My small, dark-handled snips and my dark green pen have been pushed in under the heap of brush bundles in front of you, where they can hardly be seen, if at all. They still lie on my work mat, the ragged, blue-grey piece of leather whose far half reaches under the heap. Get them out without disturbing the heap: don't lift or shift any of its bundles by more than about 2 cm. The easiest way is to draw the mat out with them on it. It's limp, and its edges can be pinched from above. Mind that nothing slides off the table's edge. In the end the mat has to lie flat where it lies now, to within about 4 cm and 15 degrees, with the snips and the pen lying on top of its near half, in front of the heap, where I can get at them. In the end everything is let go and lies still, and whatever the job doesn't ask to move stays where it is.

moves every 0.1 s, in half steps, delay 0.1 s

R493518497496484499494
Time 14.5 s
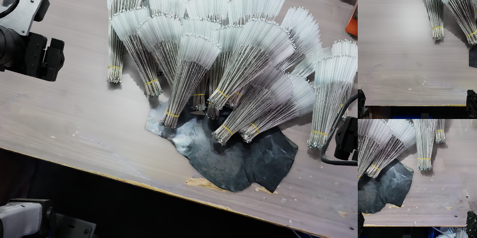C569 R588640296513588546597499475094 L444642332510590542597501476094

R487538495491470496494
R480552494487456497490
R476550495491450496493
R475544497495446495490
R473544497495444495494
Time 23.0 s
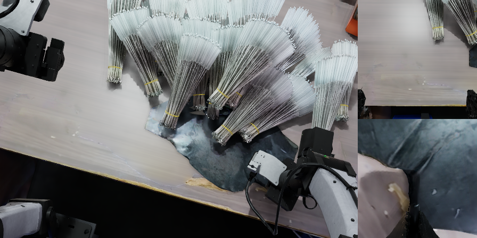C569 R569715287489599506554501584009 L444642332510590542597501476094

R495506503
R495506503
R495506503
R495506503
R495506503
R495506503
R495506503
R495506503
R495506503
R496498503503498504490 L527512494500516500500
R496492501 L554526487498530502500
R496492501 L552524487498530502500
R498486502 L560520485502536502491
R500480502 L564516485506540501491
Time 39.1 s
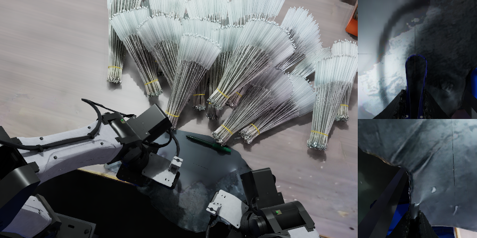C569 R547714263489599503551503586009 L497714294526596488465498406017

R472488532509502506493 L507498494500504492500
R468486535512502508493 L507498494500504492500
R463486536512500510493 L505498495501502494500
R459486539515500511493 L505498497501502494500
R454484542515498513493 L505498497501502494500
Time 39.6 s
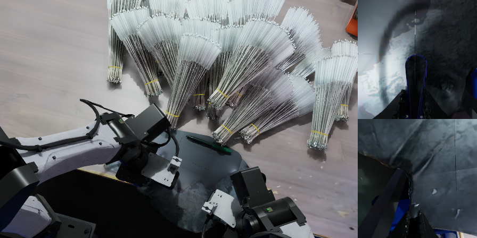C569 R546715263494600500553503585009 L497714294528595488465498406017

R454484542515498515493 L505498497501502494500
R454482544516498517493 L505498497501502494500
R454482544516498519493 L505498497501502494500
R454482544517496521493 L505498497501502494500
R454482544517496521493 L505498497501502494500
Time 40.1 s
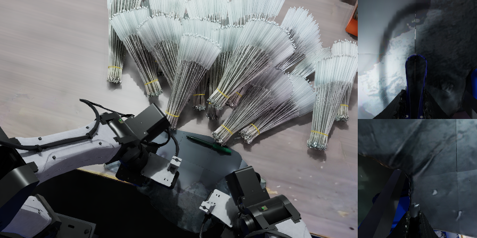C569 R546715263497600500554502584009 L497714294528595488465498406017

R454482544517496521493 L505498497
R454482544517496521493 L505498497
R454482544517496521493 L505498497
R454482544517496521493 L505498497
R454482544517496521493 L505498495
R454482544517496521493 L505498497
R454482544517496521493 L505498497
R454482544519496521493 L505498497
R454482544519496521493 L505498497
R468486533513498516493 L505498497
R493494518509502504493 L505498497
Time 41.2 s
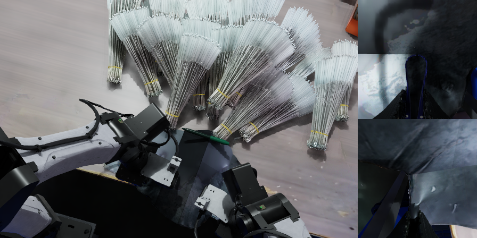C569 R540713266488599504551503586009 L497714294528595488465498407017

R506498511505502497493 L505498497
R513500503503502493493 L505498497
R515500501503502493493 L505498497
R515500501501502494493 L505498497
R512500500501502494493 L505498497
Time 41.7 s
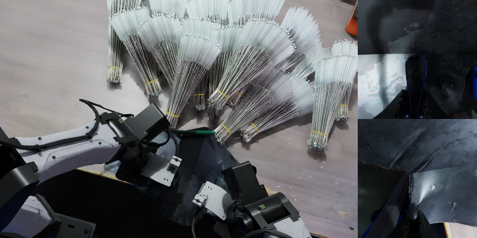C569 R538712268485599506551503586009 L497714294528595488465498407017

R510500500501502494493 L505498497
R510500500501502494493 L505498497
R510500500 L505498497
R508500498 L505498497
R508500498 L505498497
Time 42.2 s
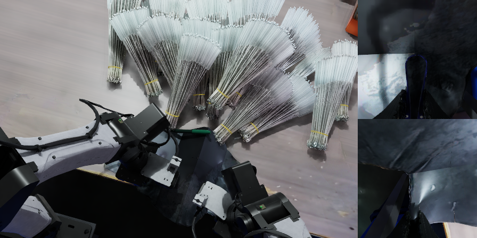C569 R538712268485599506551502586009 L497714294528595488465498407017

R508500498 L505498497
R506502499 L505498497
R506502499 L505498497
R504502499 L505498497
R504502499 L505498497
L505498497
L505498497
L505498497
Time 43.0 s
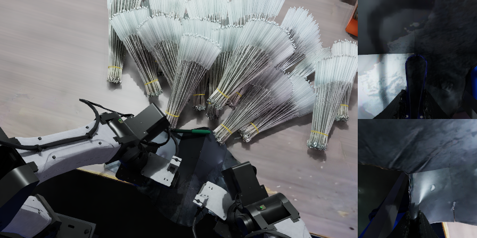C569 R539712268487599507551501586009 L497714294528595488465498407017

L505484497
L505470497
L505458497
L508444498503502493500
L508444498503502495500
L508448500503502493500
R491500488 L513452503504502491500
R485500477497498505493 L515452505506502491500
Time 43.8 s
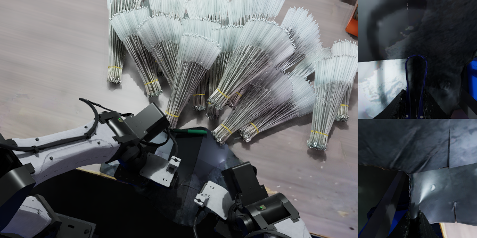C569 R540713269490599508552499585009 L496713293526595486465496407017

R486500470497496505493 L518452507506502491500
R486502464495494507493 L518452509506502489500
R496506460493494507493 L516460507506502491500
R503512454491494506493 L511476502503500493500
R510516449487492505493 L504490497
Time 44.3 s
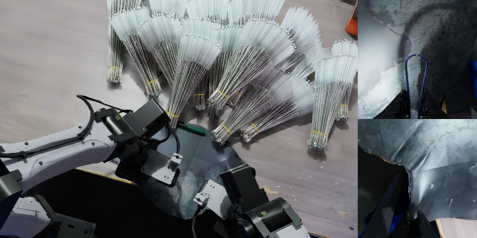C569 R540710270489598514554494584009 L498708294530595489464500407017

R517520445484492503493 L503498495
R523522444482490502493 L504498499
R525522442480490502493 L504498501
R522522440480488502493 L504498501
R518522439480486502493 L503498504
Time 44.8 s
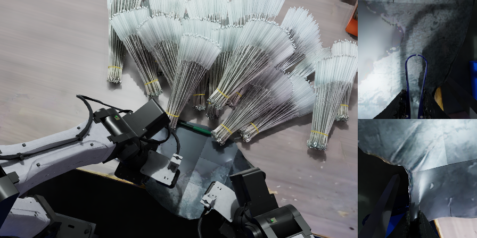C569 R543710269489598517557492582009 L497707293530595488464499407017

R512524440480486504493 L503498504
R512524440480486504493 L503498504
R512524440480486504493
R510522441478486504493
R502522442479484506493
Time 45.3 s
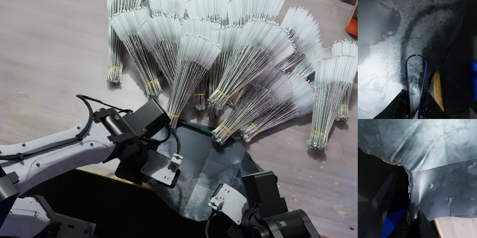C569 R547710268491598517557491582009 L498707294530595488464499407017

R495522444479484506493
R491522447481486508493
R489522447481486508493
R489522447481486508493
R488516453481488508493
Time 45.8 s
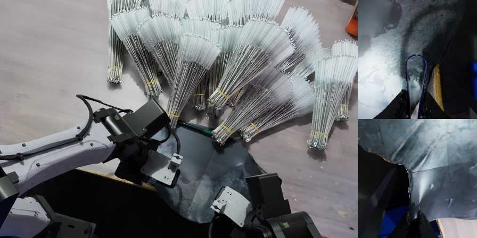C569 R549711266491599515555492583009 L498707294530595488464499407017

R487508468488492509493
R488504482491494508493
R492502489497498505493
R495500497
hold
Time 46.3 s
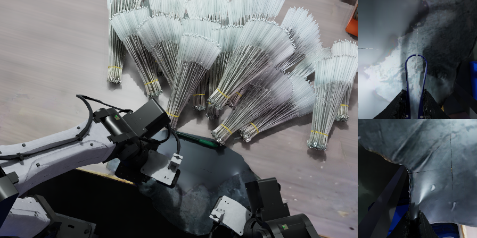C569 R548713261488599508551500586009 L498707294530595488464500407017

hold
hold
R506500507 L515502493
R510500510 L529502484
R513500514 L545504479
R516500517 L549506480
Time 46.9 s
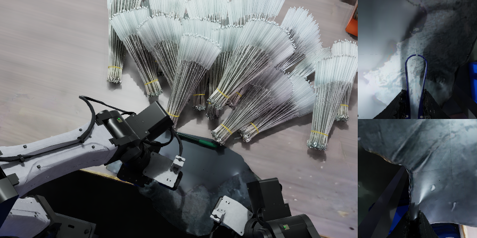C569 R548713261487599508552500585009 L500706292530594487463499407017

R511500516 L546514484
R508498517 L538522488501494504500
R504496518 L524522497503494505500
R504496518 L519526502503494505500
R504494518 L518528507505496505500
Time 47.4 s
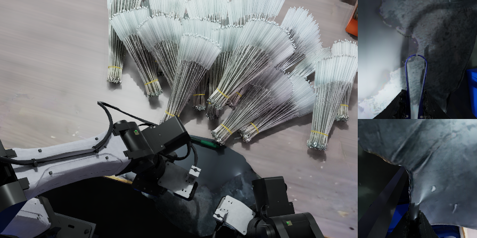C569 R549714261487599506551502586009 L508706287532594486463499407017

R504494518 L514528507505498505500
R502494518 L509530506505498505500
R502494518 L506530509505498505500
R502494518 L504534507505498505500
R501492516 L497538507506500507500
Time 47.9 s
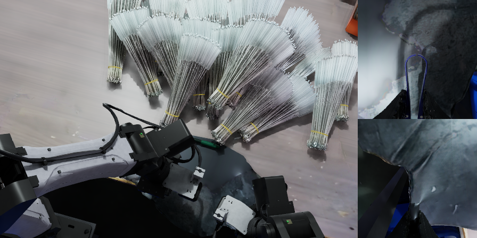C569 R550714261487599505551502586009 L510708287533593487464499407017

R501494514 L495542505504500507500
R500496510 L490542502504500509500
R502498508 L488540500502500510500
R501500504 L484536499502500510500
R503500504 L481536498502500510500
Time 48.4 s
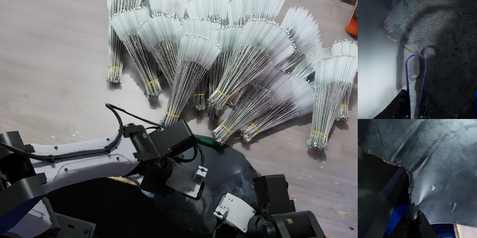C569 R550713262487599507552501586009 L512709288534593488464501407017

L481536498502500512500
L481536496502500512500
L483530497502500510500
L490516500
L496506503
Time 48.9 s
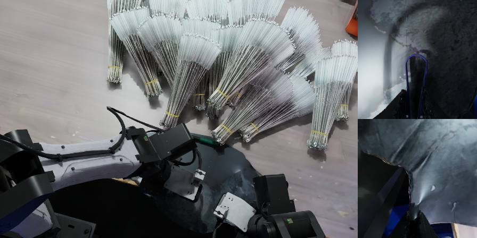C569 R550713263487599507552500586009 L510713287531594488464500407017

hold
hold
hold
hold
L500500498498500500520
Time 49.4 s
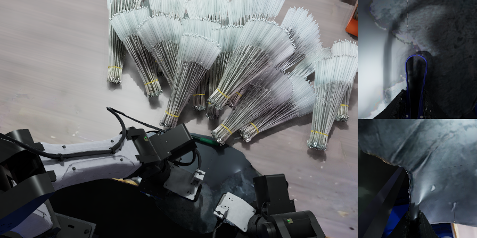C569 R550713263487599508552500586009 L510714288530595489464501407017

L500500498498500500520
L500500498498500500512
hold
hold
hold
